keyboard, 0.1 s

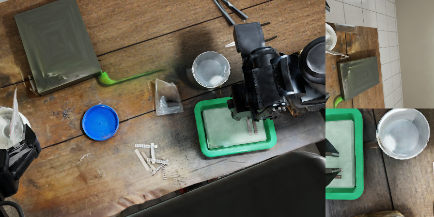R 169 794 191, 2 100 -2, 99 -1 13, 17. L -276 629 118, -20 58 79, 97 3 23, 107. Camera 853, 0 97 24, 100 0 0

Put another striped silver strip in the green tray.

R> a24 r2 s8 z4
